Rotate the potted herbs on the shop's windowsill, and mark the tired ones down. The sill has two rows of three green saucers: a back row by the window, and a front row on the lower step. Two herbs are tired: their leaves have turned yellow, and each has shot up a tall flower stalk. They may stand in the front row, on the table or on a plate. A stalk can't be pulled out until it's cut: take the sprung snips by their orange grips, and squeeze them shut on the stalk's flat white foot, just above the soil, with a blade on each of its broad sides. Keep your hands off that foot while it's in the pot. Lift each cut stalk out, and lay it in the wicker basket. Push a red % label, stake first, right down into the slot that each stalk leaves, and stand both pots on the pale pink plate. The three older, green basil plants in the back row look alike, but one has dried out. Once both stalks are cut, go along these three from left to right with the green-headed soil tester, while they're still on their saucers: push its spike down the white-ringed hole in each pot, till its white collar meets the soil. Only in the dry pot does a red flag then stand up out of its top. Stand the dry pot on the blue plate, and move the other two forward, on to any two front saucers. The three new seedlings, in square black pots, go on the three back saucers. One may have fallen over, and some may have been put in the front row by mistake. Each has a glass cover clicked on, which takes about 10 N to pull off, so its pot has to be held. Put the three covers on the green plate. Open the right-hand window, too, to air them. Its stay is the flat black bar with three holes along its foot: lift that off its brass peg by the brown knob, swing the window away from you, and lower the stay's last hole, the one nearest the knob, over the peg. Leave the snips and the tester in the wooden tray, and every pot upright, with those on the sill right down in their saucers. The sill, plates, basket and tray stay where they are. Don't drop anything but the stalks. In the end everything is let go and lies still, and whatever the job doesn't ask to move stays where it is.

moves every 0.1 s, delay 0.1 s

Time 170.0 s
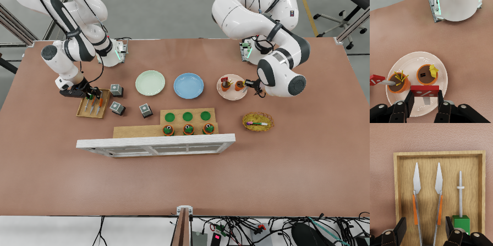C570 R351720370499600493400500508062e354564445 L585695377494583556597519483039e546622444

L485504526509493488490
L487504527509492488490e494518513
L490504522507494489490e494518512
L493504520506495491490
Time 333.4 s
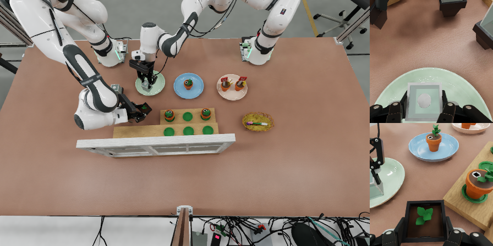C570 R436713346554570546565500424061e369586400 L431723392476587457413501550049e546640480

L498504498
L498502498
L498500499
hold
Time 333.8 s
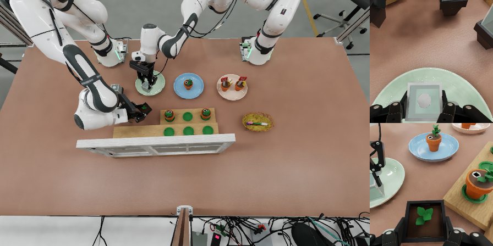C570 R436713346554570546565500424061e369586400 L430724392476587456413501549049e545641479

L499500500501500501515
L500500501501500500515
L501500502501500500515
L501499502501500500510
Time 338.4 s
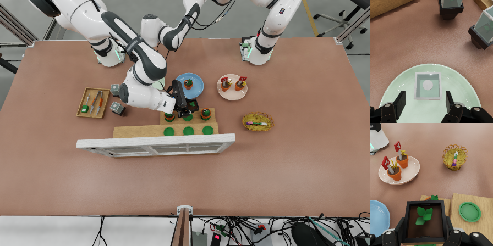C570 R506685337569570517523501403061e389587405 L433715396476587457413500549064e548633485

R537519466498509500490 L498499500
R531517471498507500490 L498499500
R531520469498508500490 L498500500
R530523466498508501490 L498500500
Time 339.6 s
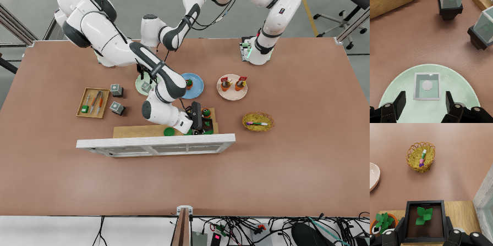C570 R524699316571570505504503400061e404611395 L433715396476587457413500549064e548633485

R510509493497502501490
R508511495497502501490
R507512495497502501490
R507512495497502501490
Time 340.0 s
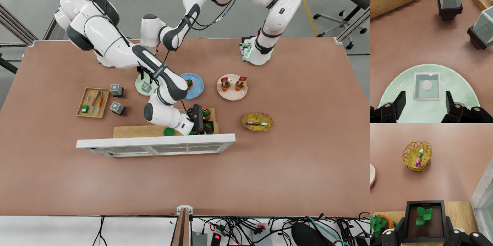C570 R525701314571570504503503400061e405614394 L433715396476587457413500549064e548634485

R508510496497501501490
R508507496497501501490
R507505497497501501490
R507503497497501501490
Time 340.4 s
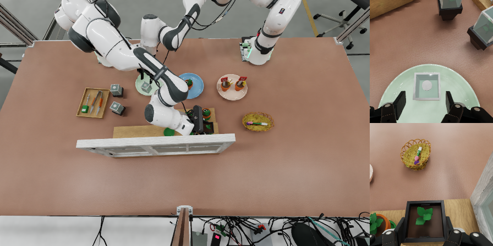C570 R526704314571570504503503400061e406616394 L433715396476587457413500549064e548634485

R506503498497501501490
R506502498497501501490
R506503499497501501490
R505503499
R504502499
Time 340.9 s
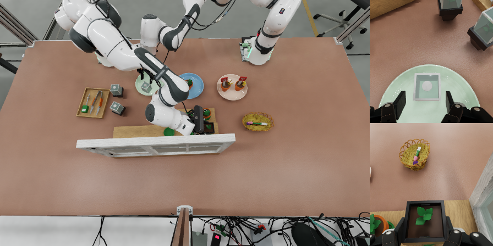C570 R527704313571570503502501400061e406617394 L433715396476587457413500549064e548634485

R502501499
hold
R498500498
R498500499
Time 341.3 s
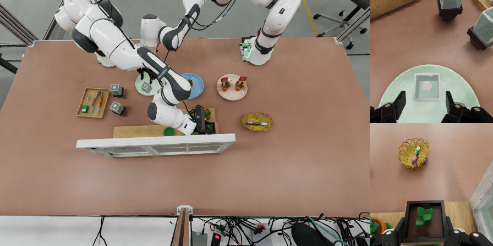C570 R528704313571571501502500400061e407617395 L433715396476587457413500549064e548634484

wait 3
R499502501
R499505501
R499507501
R500508500
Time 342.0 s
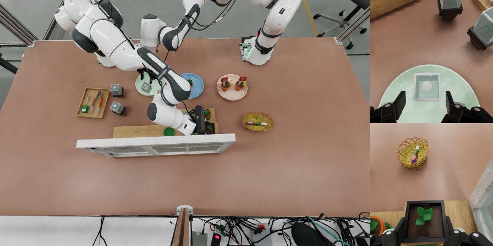C570 R527705313571571501502500400061e407618395 L433715396476587457413500549064e548634484

R500506500
R500504500
R500504500
R500504500
R500504500
R500504500
R500504500500500499525
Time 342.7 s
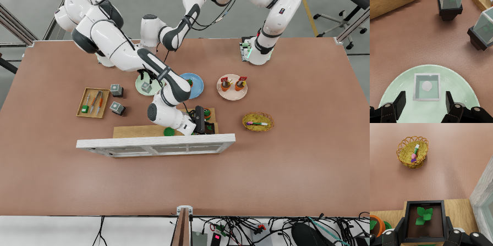C570 R527706313571571501501500400061e408618395 L433715396476587457413500549064e548634484

R500504500500500499525
R500504501500499500525
R500502501500499500514
R501497501
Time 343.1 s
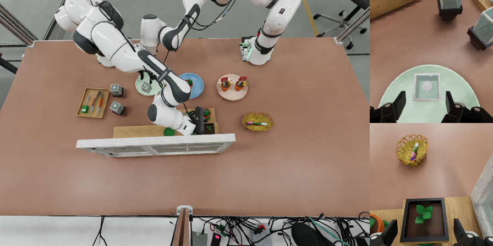C570 R527708313571571501501501400085e408619394 L433715396476587457413500549064e548634484

R501494500
R501494501
R500497501
R499499502
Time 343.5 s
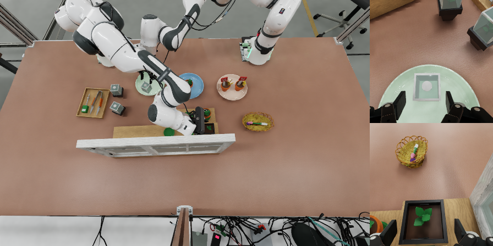C570 R528707313571570501501500400086e408620394 L433715396476587457413500549064e548634484

R498500502
R498500502
R498500502
R498500502
R498499502
R498499502
R499499502
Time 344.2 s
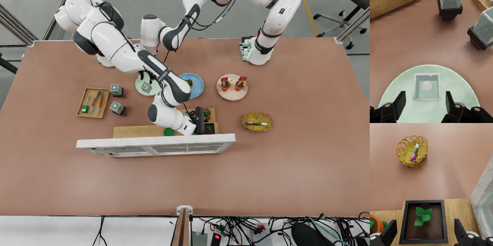C570 R528707313571570501502500400086e408620394 L433715396476587457413500549064e548634484

R499499501
hold
hold
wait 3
R498501501
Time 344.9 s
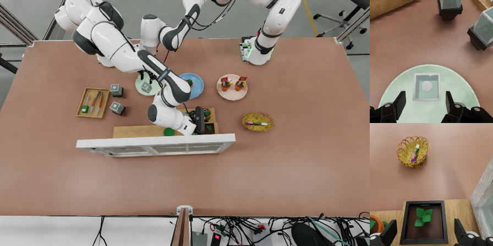C570 R528707313571570502502500400086e408619394 L433715396476587457413500549064e548634484

R498501501
R498501501
hold
hold
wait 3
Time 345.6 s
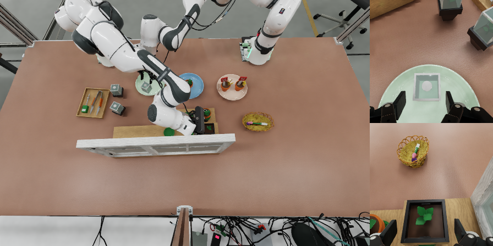C570 R527707313571571502502500400086e407619394 L433715396476587457413500549064e548634484

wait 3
R495495499
R490490499
R484484499
R480480500
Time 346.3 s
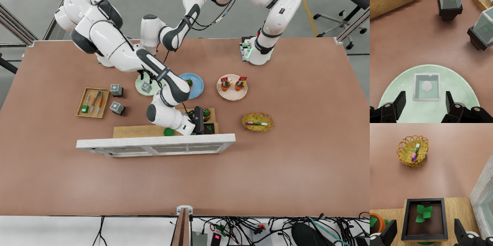C570 R526706313571571501502500400086e406617394 L433715396476587457413500549064e548634484

R475473504
R472469507
R474462521501495498500
R476457534501491498500
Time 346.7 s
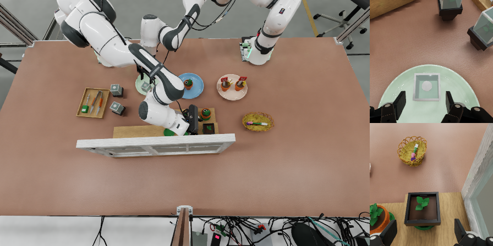C570 R518699312570572501502499400086e402609395 L433715396476587457413500549064e548634484

R475460539502489498500
R471465540502490498500
R473473534502492497500
R469479530501492497500
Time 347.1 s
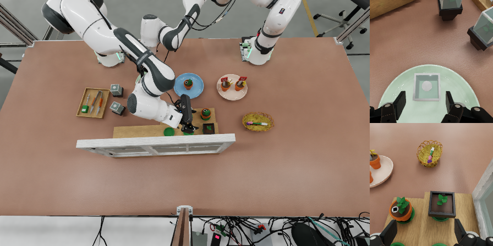C570 R510688321568572508513500401086e394597399 L433715396476587457413500549064e548634484

R466482527501492497500
R464482526502491496500
R472484520502493496500
R471484518501493496500
